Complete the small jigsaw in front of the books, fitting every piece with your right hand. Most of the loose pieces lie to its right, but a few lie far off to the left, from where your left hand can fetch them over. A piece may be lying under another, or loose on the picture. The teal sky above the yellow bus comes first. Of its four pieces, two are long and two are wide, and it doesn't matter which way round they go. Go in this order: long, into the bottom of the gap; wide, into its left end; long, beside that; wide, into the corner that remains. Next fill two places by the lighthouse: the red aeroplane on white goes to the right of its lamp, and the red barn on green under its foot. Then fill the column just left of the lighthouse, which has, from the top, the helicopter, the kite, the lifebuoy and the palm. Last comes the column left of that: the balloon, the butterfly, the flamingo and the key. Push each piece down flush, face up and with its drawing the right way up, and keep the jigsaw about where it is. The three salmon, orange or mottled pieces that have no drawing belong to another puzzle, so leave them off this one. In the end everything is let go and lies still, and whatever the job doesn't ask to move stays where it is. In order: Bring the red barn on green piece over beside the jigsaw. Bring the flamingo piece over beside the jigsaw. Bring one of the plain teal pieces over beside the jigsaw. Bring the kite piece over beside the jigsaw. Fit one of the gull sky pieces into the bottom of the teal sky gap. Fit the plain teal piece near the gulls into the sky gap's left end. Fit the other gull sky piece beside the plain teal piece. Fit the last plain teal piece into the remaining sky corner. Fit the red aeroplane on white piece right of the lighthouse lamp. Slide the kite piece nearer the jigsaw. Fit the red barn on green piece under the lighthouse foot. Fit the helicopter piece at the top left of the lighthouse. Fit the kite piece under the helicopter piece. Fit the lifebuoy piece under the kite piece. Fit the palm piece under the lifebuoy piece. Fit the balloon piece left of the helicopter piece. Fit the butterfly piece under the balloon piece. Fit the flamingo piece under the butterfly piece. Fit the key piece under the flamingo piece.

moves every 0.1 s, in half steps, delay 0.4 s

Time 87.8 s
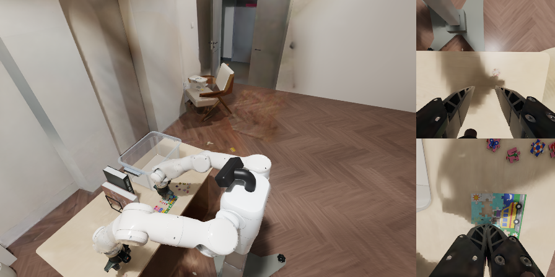C538 R429793455499600501591501458000e498690443 L397779351500600500456500410039e446654335

R499498498
R496496500
R497496502
hold
hold
hold
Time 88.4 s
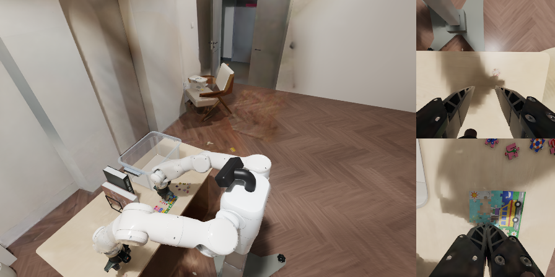C538 R429793454499600500591501458000e498690443 L397779351500600500456500410039e446654335

hold
R489498502500500504500
R482498505503500508500
R486500504502500506500
R489502502500500504500
R486504504502500506500
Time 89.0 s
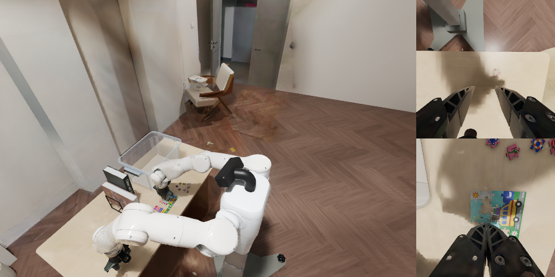C538 R429792454498600500591502458000e498689443 L397779351500600500456500410039e446654335

R486506504502500506500
R491506501
R496506498
R501508497
R502508499
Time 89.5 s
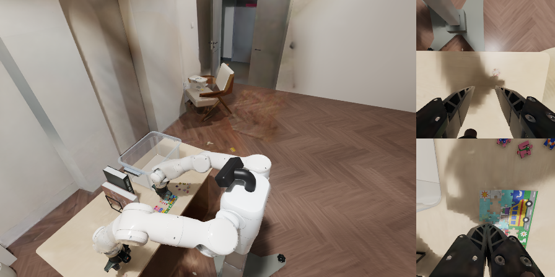C538 R425792455493600502590508458000e498690443 L397779351500600500456500410039e446654335

R502506499
R502504499
R502504499
R503504501
hold
